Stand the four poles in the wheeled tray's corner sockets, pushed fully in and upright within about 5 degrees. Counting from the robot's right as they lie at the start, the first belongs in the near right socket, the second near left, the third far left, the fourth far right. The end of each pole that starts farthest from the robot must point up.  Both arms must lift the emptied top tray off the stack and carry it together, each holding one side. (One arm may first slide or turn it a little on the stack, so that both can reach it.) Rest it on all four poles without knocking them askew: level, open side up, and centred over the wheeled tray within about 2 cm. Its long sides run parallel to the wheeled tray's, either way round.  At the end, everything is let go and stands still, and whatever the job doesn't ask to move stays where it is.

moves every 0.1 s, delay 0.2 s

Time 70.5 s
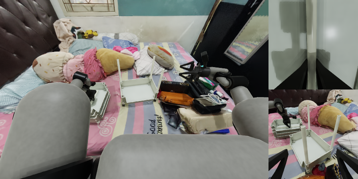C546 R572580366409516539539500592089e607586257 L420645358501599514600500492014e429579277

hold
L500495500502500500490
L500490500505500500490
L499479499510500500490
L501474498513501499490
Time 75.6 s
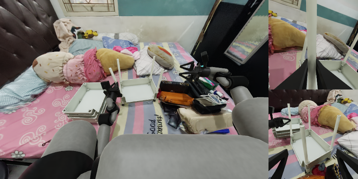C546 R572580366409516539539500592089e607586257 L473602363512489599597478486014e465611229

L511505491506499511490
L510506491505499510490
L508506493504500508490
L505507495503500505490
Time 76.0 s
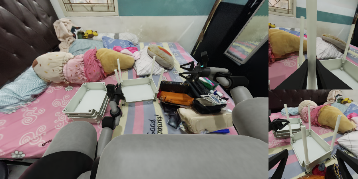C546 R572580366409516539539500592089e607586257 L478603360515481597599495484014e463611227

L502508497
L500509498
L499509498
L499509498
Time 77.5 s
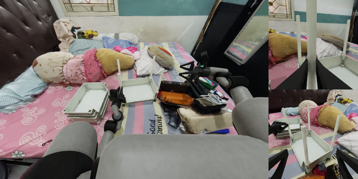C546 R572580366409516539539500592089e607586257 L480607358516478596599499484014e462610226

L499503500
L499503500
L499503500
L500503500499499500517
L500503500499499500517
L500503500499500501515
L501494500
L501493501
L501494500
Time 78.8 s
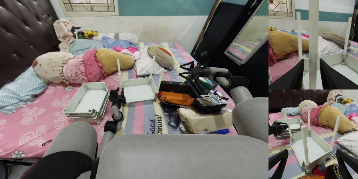C546 R572580366409516539539500592089e607586257 L479608357515480597599500485029e462610224

L495496469
L496498475
L498500483
L498500492e492496494
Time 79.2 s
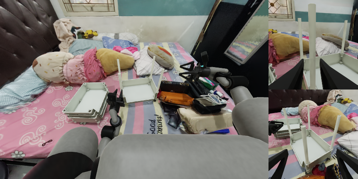C546 R572580366409516539539500592089e607586257 L478605347515480597599501485029e461608217

L499497497e492498499
hold
L499498500
L499499500
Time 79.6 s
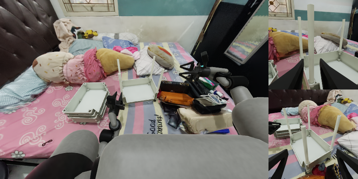C546 R572580366409516539539500592089e607586257 L478606345516481597599501484029e459606214

L499499500
L499499501
hold
R500493500e499495500 L499494500e500494500
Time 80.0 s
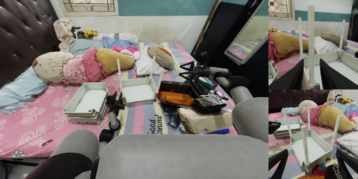C546 R572580366409516539539500592089e607586257 L478606345516480597599501484029e459606214

R500486500e499488500 L500487500e500487500
R500480500e500481499 L500481500e500481500
R501478500e500479499 L500479500e500478500
R500478500e500478499 L500478500e500478500
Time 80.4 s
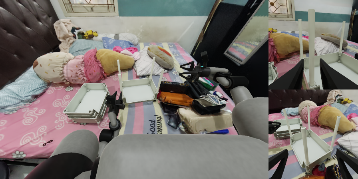C546 R574581366409516539539500592089e609587257 L480606345515480597599500484029e461607214

R500478500e500478499 L500479500e500478500
R500478500e500478499 L500479500e500478500
R500478500e500479500 L500478500e500478500
R500477500e500479500 L500478500e500478500
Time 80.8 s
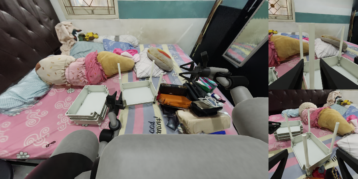C546 R569577367409516538539500592089e604583258 L475603345515480597599500485029e457603214

R500478500e500479500 L500479500e500478500
R500478500e500478499 L500479500e500478500
R501478500e500478499 L500478500e501478500
R500477500e500478500 L500478500e500478500
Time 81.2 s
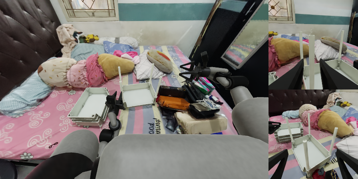C546 R568577373409516538538500592089e605583265 L475602351515480597599500485029e457603220

R500478500e500479499 L500479500e500478500
R500478500e500479499 L500479500e500478500
R500478500e500479499 L500478500e501478500
R500477500e500478500 L500478500e500478500
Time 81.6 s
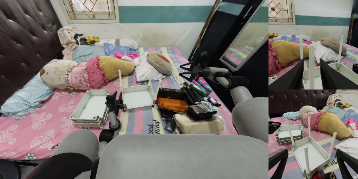C546 R568577367409516538538500592089e604583259 L475602345515480597599500485029e457603214

R500483500e500484500 L500484500e500484500
R500491500e500491499 L500491500e500491500
R501497500e499497499 L500498500e501496500
Re499498499 Le501497500
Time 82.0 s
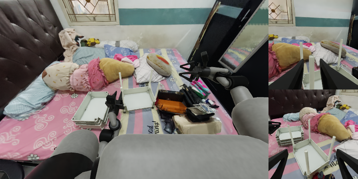C546 R570578365409516538538500592089e606584257 L477603343515480597599500485029e459604212

Re499499499 Le501498500
Re499499499 Le501498500
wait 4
R500499500500499499500 L500499500499502502500
R499499500500498498500 L500500500499503504500
R495500498499494495460 L498501499498507510500
R494502496498492492460 L498503499496511515500e464487502
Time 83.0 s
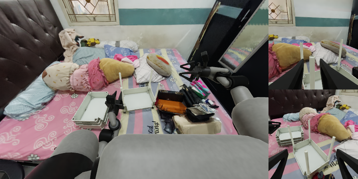C546 R570577365409516537538500593089e607583258 L476603343516481597599503484029e456603212

R489504493497490489461 L494505498496514519500e454481504
R486505492497489487482 L494509498496517521500
R481507489497487487500 L490511498497517523500
R479507487498487487500 L488515498498516523500
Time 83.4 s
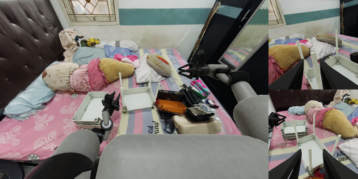C546 R566580363408529525526500597035e610578260 L473605343536492593591525467029e444598213

R475508484499487486500 L485517498499516522507
R473509483499487485500e511473508 L484517499499516522507
R470512480498486485500e510471510 L481518500501516523500
R472512481499486484500 L480518501502517523500
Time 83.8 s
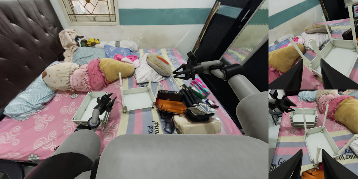C546 R556584357412546507508500600035e613571264 L467612342555508583570549448035e432592217

R469511480501486483500 L478521503502517522500
R465513476500485483500 L477520505503517522500
R462516473500484482500 L477521507502517522500
R462517473500484482500e492480522 L478522508502518522500
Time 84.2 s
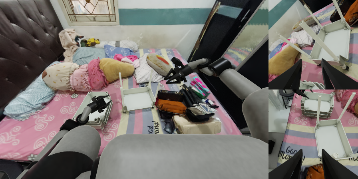C546 R543591348425566490488502599035e614563269 L458620343568524569539568438036e423586227

R459515471500483483500e489480525 L478519513502518521500
R462515473501484482500 L479517516501518521500
R464514474501484483500 L483513520500518522500
R464514472500485485500e477484528 L486510522500517522500
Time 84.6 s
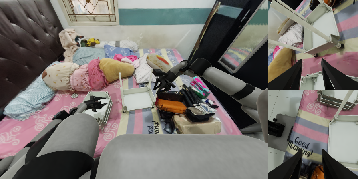C546 R529601336449582475469510595035e609557277 L450632346573545551500574433036e419581243

R470513476500487486500e478480527 L491507523501516521500
R476512482501489487500 L494506523501515521500
R480511486501491488500 L499505522501515522500
R481512481499491489500e475483521 L500503522502515522500
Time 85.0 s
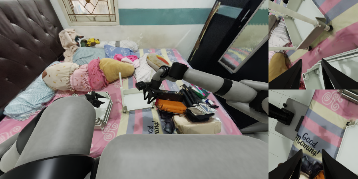C546 R515609324475591466453519586035e600552288 L445638354563570532458566438036e421577262

R484512482498492490500e475480520 L501502521504515522500
R486509488500493490500 L502503520505514522500
R487507491500494492500 L505502517506513520500
R489508487498494493500 L507500515507513518500
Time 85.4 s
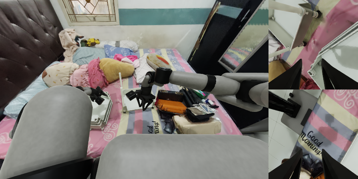C546 R510614318490592462449528581035e592549294 L444640361545585526431552450036e425576271

R494507490498495494500e482482511 L508499513507512514500
R496505493499496495500e484477509 L506499510506509511500
R497501499501497497500 L505499506504506507500
R496500500 L504499504502504504500
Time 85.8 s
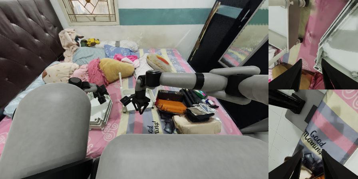C546 R508617313501591458447536577035e585546298 L445641366530591528414538466036e428576275

R499501499 L502499502501502502500
R501502499e497492501 L502498502
Re497492501 L501498501
hold
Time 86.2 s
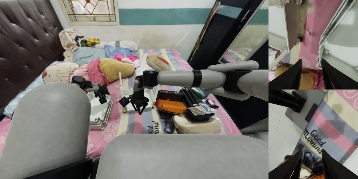C546 R507617313501591459446535577035e583543299 L446641367528592529412536469036e428576275

hold
hold
B500505499
B500510498
